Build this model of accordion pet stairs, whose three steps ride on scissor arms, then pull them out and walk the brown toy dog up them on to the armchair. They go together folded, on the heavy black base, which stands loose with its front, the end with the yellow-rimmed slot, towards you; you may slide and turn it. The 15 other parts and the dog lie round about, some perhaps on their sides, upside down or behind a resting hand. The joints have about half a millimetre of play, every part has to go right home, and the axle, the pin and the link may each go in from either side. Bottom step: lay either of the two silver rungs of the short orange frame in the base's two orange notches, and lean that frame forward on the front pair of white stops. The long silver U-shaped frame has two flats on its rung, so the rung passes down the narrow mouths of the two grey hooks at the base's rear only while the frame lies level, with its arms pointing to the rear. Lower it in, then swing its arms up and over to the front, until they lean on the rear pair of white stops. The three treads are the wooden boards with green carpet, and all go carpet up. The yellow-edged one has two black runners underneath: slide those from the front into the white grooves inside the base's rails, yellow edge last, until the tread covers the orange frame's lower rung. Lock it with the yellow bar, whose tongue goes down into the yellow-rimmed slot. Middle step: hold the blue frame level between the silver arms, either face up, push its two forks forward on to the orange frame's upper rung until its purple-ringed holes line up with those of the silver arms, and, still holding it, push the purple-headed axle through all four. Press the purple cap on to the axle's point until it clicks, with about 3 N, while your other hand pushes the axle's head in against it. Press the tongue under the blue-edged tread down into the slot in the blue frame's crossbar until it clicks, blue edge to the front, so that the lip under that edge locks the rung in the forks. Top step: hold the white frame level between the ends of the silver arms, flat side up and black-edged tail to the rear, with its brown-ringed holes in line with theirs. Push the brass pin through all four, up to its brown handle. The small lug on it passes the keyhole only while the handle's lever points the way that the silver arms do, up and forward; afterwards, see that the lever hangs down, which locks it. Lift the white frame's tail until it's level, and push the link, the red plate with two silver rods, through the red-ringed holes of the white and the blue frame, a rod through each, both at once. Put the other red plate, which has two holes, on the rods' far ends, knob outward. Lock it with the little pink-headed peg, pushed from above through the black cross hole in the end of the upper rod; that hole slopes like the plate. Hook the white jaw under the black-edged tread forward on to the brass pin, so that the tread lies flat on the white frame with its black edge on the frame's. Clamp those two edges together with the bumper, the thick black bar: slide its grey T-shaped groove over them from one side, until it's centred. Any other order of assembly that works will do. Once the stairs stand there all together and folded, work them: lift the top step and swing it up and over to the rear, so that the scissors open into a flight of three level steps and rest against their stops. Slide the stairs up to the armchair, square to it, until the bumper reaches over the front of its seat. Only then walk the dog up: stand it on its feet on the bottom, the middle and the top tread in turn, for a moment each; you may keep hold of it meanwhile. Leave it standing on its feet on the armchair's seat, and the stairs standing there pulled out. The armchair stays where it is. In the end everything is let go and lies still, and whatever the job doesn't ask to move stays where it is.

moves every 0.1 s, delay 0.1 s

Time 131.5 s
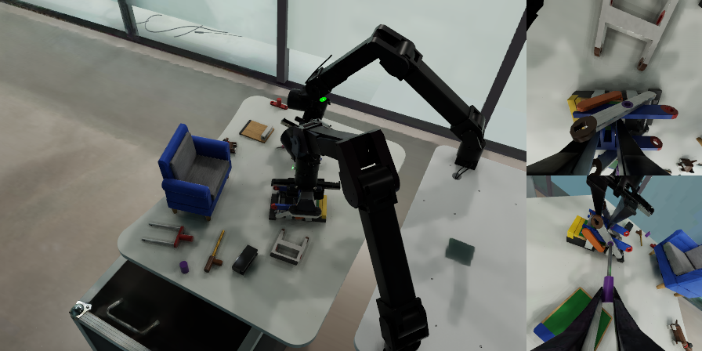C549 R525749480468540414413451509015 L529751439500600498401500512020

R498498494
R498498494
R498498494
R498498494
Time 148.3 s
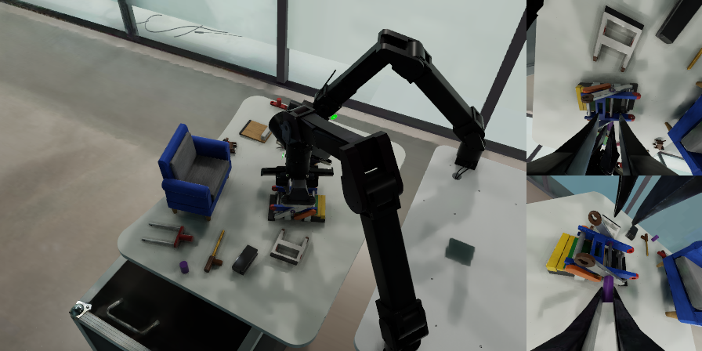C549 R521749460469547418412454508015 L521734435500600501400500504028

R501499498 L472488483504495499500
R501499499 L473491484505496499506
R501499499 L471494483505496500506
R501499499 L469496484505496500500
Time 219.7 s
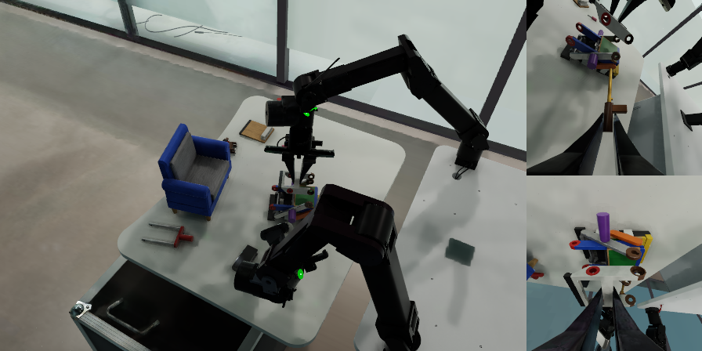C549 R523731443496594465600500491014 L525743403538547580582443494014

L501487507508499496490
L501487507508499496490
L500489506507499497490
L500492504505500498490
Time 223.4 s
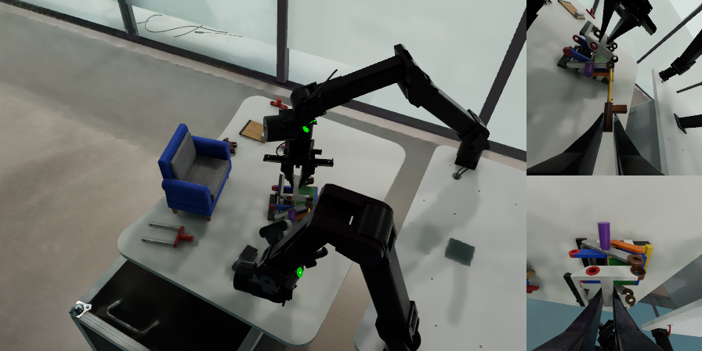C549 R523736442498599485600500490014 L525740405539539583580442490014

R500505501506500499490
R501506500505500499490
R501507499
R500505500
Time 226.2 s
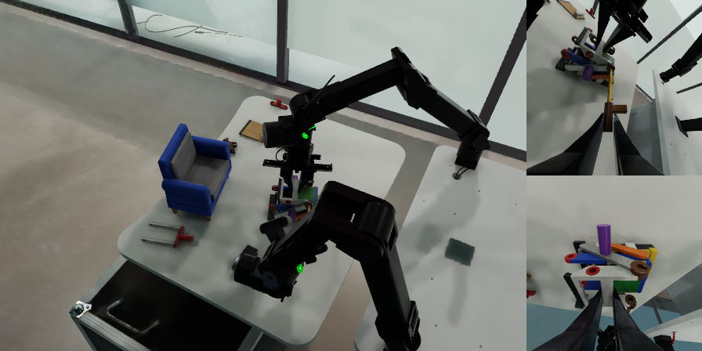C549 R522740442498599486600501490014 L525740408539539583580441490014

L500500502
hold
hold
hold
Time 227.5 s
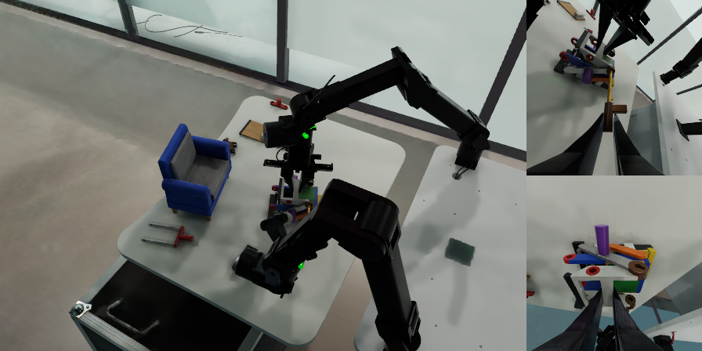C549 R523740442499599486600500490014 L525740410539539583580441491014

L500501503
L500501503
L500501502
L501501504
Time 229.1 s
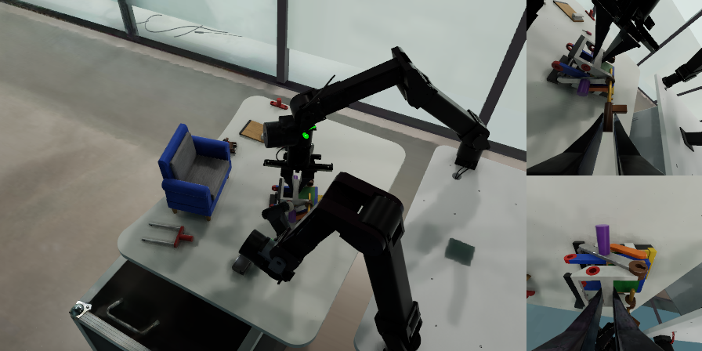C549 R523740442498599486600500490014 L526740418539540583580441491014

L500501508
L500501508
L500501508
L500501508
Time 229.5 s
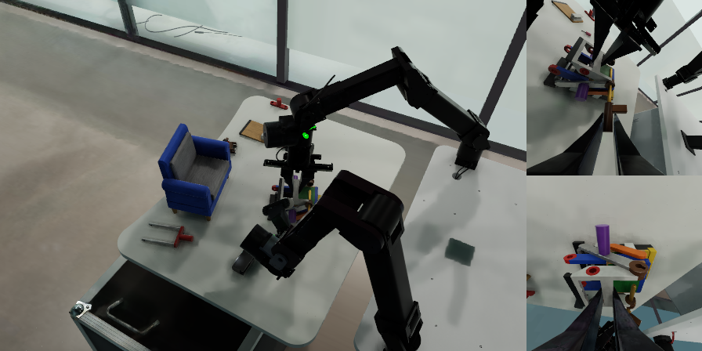C549 R523740442498599486600500490014 L527740421539540583580441491014

L500501508
L500500508
L500500509
L500500509
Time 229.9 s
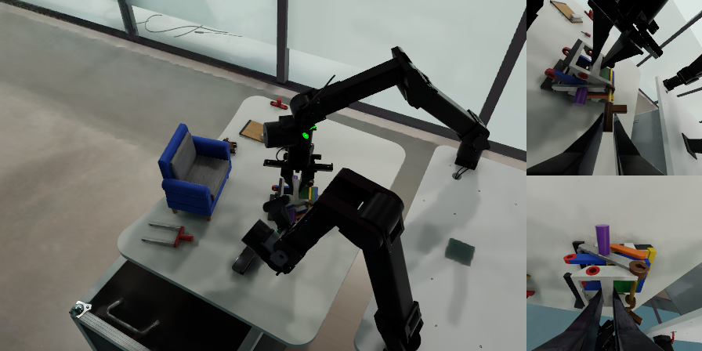C549 R523740442498599486600500490014 L527740423539540583580441491014

L499501506
L499501503
hold
hold
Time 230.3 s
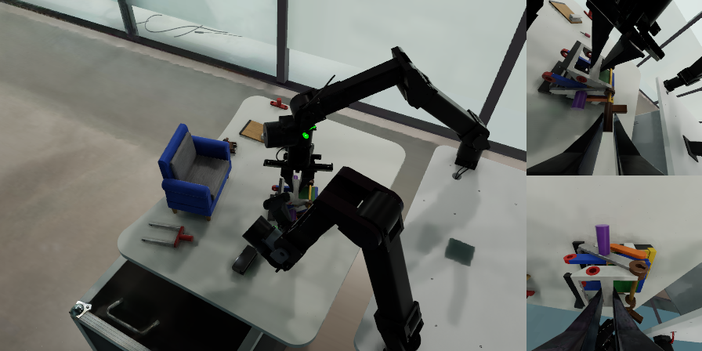C549 R523740442498599486600500490014 L527740425539540583580441491014

hold
hold
hold
hold
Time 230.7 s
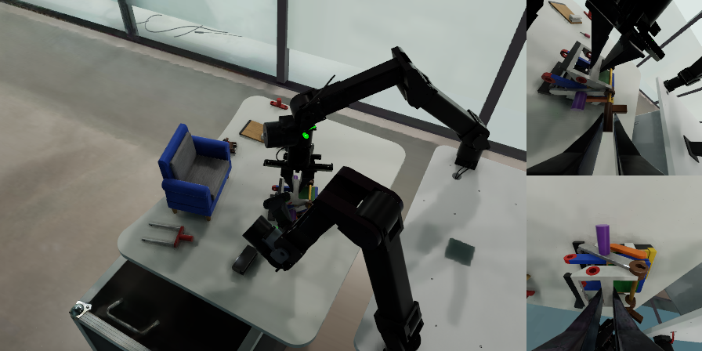C549 R523740442498599486600500490014 L527740425539540583580441491014

L499501500501500500490
hold
L499500500
L499500501
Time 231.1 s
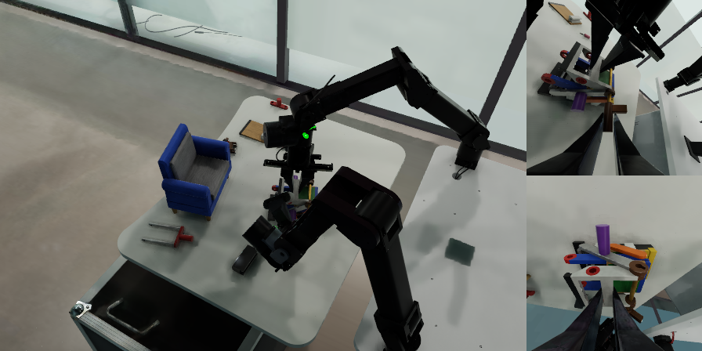C549 R523740442498599486600500490014 L527740425539539583580441490014

L499500502
L500500503
L500500504
L500500504
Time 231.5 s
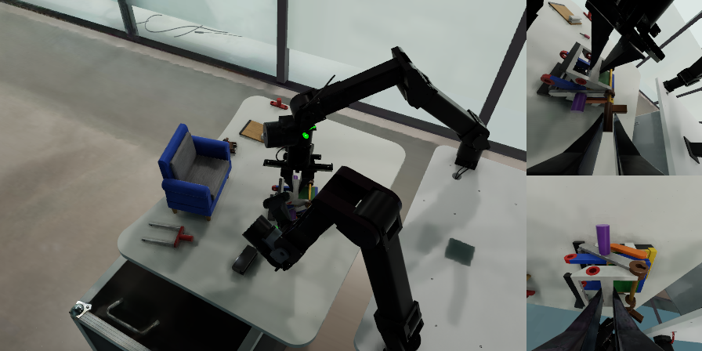C549 R523740442498599486600501490014 L527740426539539583580441490014

L500500504
L499500504
L499500504
L500500504499499501490
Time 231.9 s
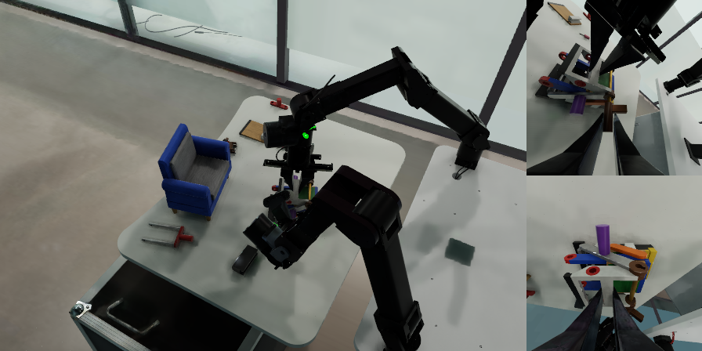C549 R523740442498599486600500490014 L527740427539539583580441490014

L500500504
L499501504
L499501504
L499501505
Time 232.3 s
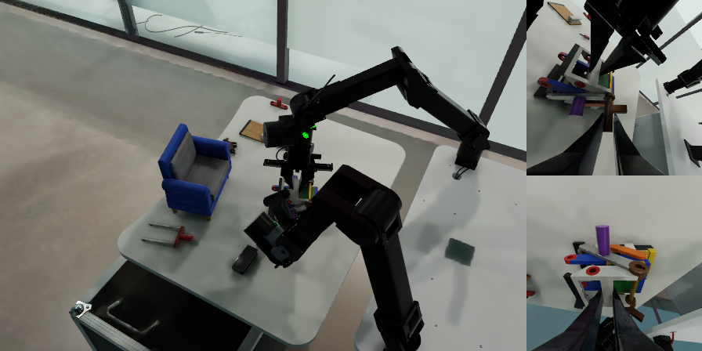C549 R523740442498599486600500490014 L527740428539539583580440491014

L499500507
L500500509
L500500509
L499500508
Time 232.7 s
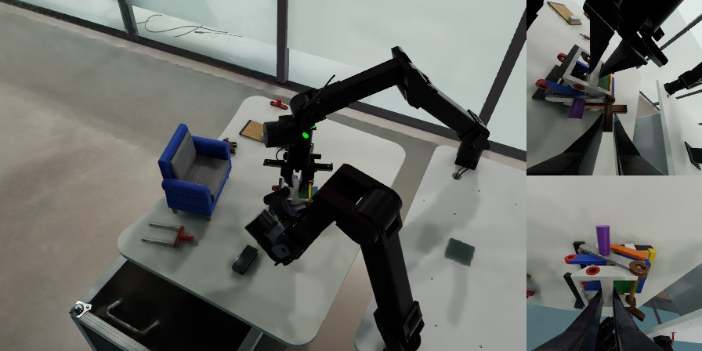C549 R523740442498599487600501491014 L527740429539540583580440492014

L499500504
L499500504
L499500504
L499500504
L499500504
L499500504
L499500504
L499500504
L499500504
L499500504502500511490
L499500504502500519490
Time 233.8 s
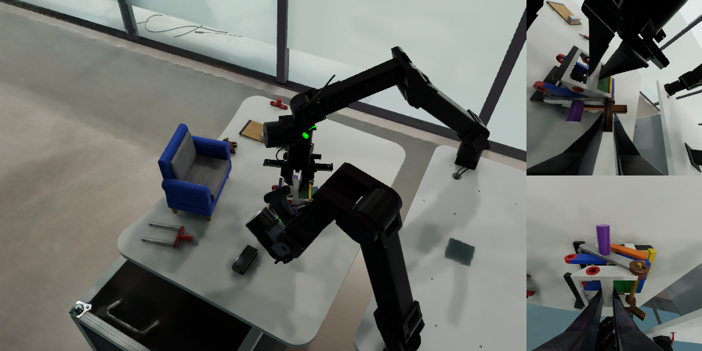C549 R523740442498599487600500491014 L528740430538540583580441492014

L499500504502500524490
L499500504502500525490
L499500504502500525490
L499500504502500525490
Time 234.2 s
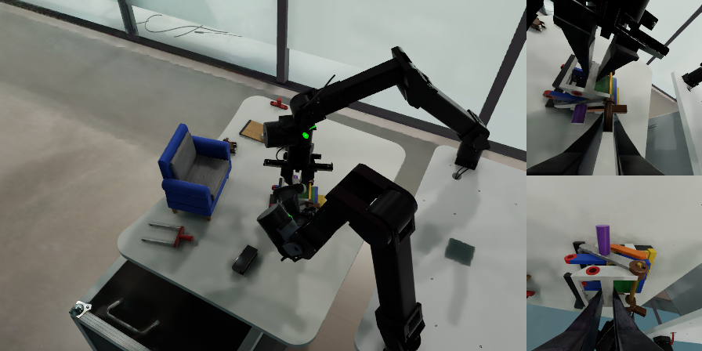C549 R523740442498599487600500491014 L528739430527547584593464490014

L499500504503500525490
L499500503503499525490
L499499504502499525490
L499499504502499525490
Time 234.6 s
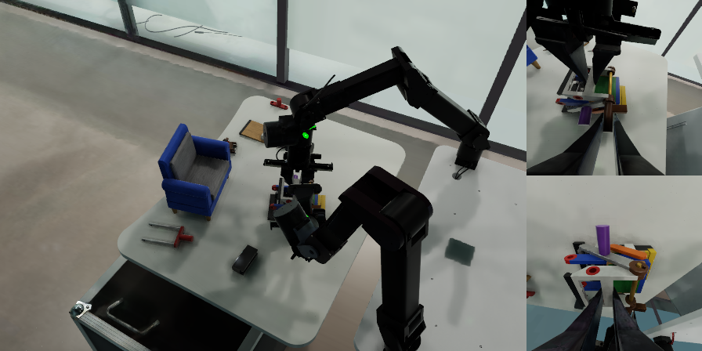C549 R523740442498599487600500490014 L528739430513550586599492490014

L499499503502499524490
L498499503502499524490
L498499503501499516490
L498499503501499508490
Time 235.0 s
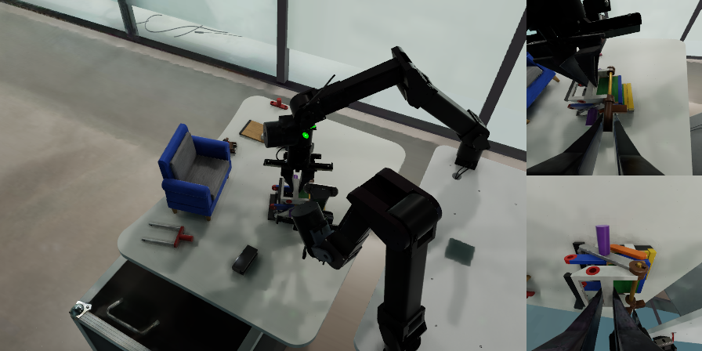C549 R523740443498599487600500491014 L528738430499550587598520490014

L498499503500499504490
L498499503
L498499503
L498499503
L498499503
L498499503
L498499502500499502515
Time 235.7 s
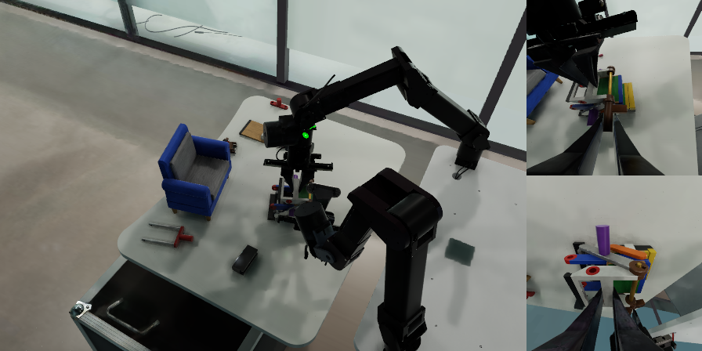C549 R523740443498599487600500491014 L528738430498550587597523490014

L498499502500499502515
L498499502500500502511
R500500502 L496500501
R500501502 L497501500
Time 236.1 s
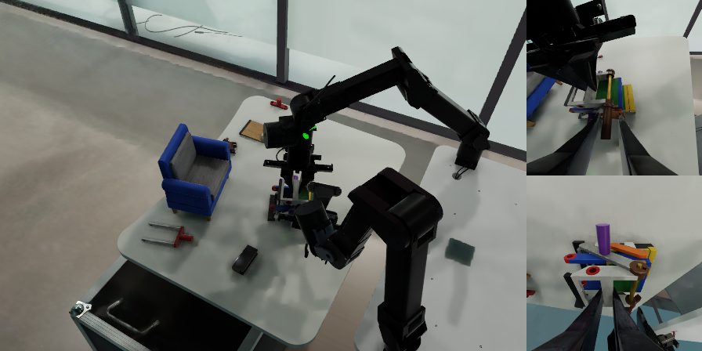C549 R523740441498599486599500490014 L529738431498549587597524489027

R500500502 L498501499
R500500502
R500500502
R500501502
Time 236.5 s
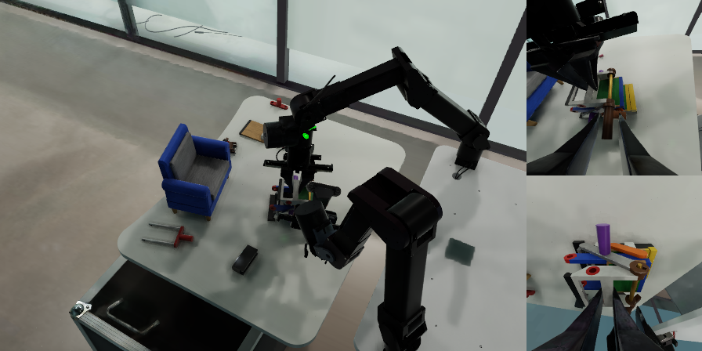C549 R523740442498599486599501490014 L528738431497550587596524490027

R501501502
R501501502
R501501502
R500501502
R500501502
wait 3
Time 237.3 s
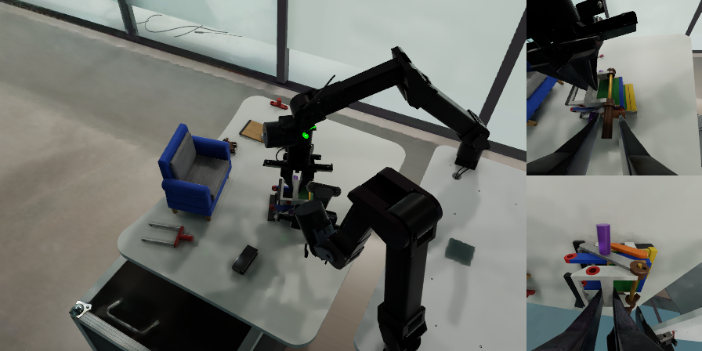C549 R523740442498599486600500490014 L528738431497550587596525490027

L496493488500497499500
L492486475501495499500
L493488477500496499500
L487496488500492497500
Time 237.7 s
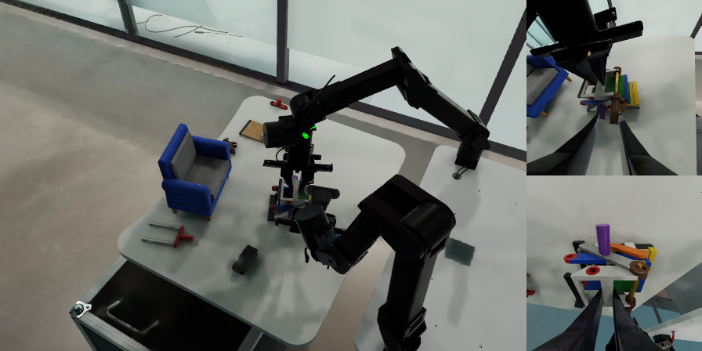C549 R523740442498599486600500490014 L525734425492548587597525495027

L477501495501486495500
L467501498502481495500
L463498499503480496500
L463497500503480496500
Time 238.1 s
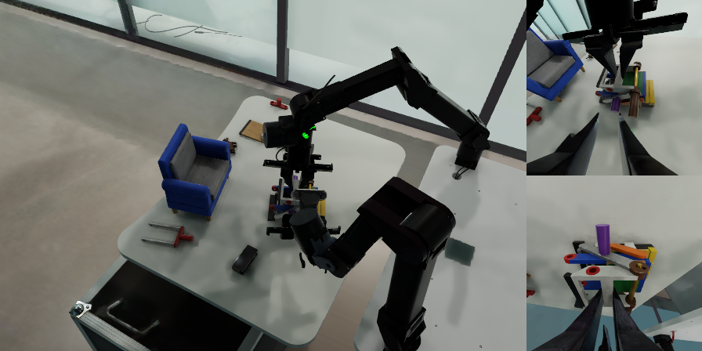C549 R523740442498599486600500490014 L516735422479549585597521512027

L463498499503479496500
L463499499503479496505
L463498499503479496505
L463498498503479496500
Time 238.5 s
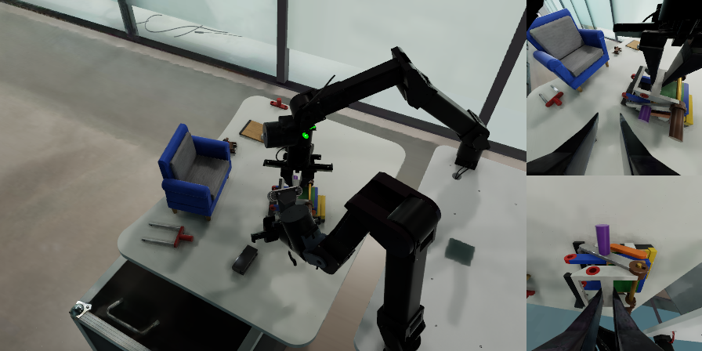C549 R523740442498599486600500490014 L502735422459548578591517538030

L463499498503479496500
L463500497502479495500
L464500497502480495500
L464502496502480495500
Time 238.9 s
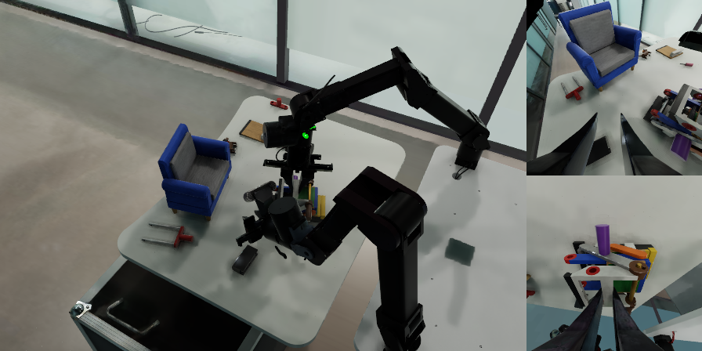C549 R523740442498599486600500490014 L488734421442547566579512560032

L465504496502479495500
L466507496502479495505
L466509495502479495505
L469515495502479495500
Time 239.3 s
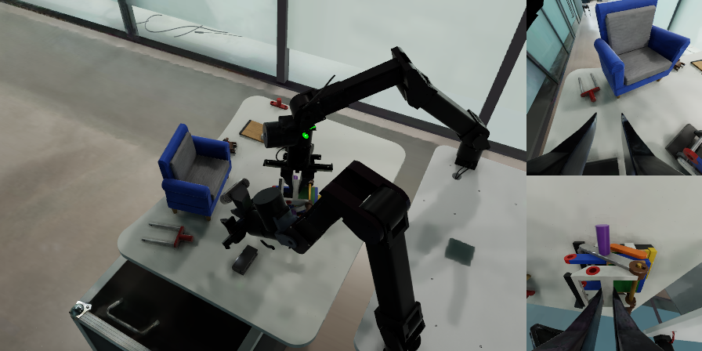C549 R523740442498599486600500490014 L474735420429549551562507579035

L471519495502479495500
L477524495502479495500
L483524496502481496500
L489519497502486497500
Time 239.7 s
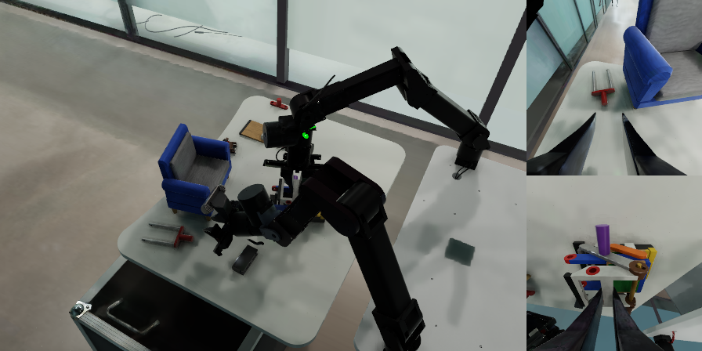C549 R523740442498599486600500490014 L464743417421552532539503592036

L491514499501491498500
L490510500501493499500
L491509500500494499500
L492508499500495499500
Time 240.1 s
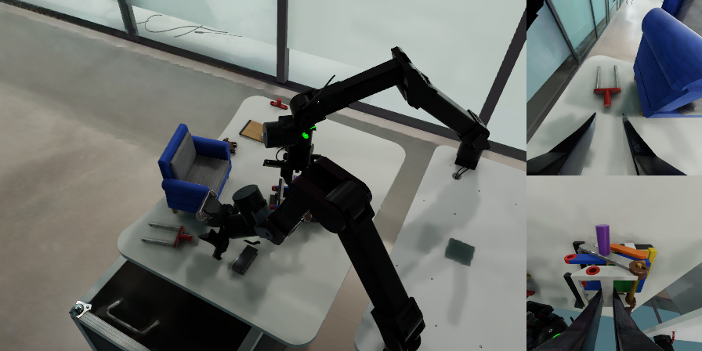C549 R523740442498599486600500490014 L460748417419553524529501596036

L493507498500496499500
L494506498500496499500
L495506499500496500500
L494506499500496500500
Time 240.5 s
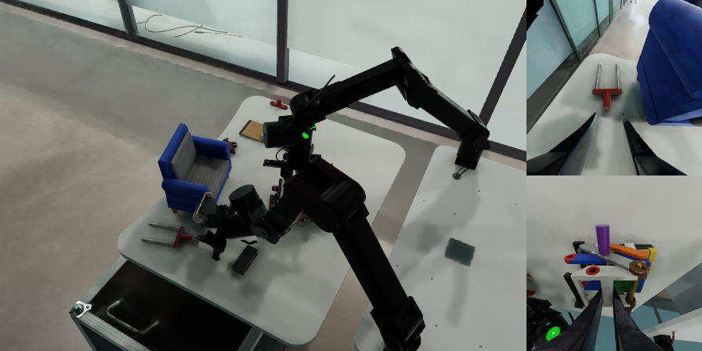C549 R523740442498599486600500490014 L458751418418553522526500597036

L495505499500497500500
L497501499
L498500498
L498500498
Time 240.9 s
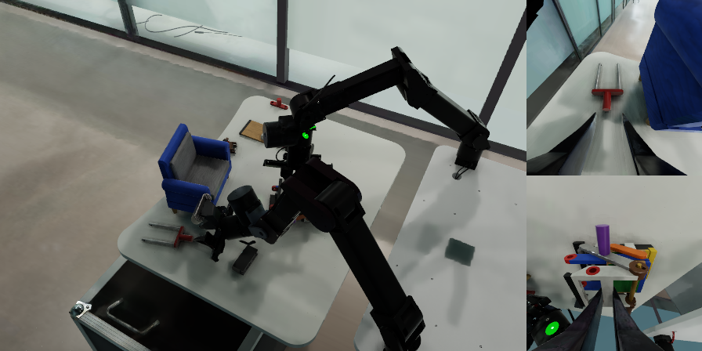C549 R523740442498599486600500490014 L457753418418553520524500597036

L499499498
L499499499
hold
hold
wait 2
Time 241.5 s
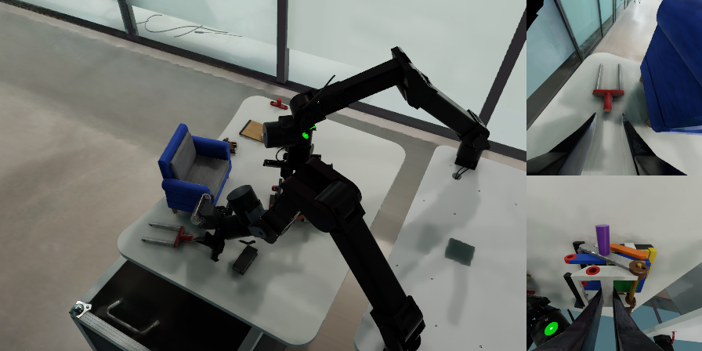C549 R523740442498599486600500490014 L457752418418553519523500597036

L493504501
L488507502500499500500
L487509502
L490508502
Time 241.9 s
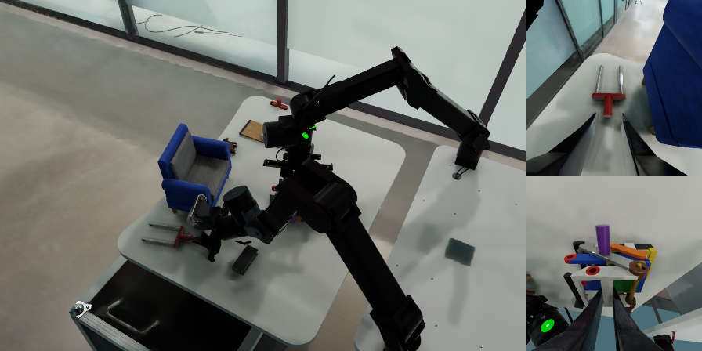C549 R523740442498599486600500490014 L453754418417553518522500598036

L495504502
L497504503
L496504503
L496505503
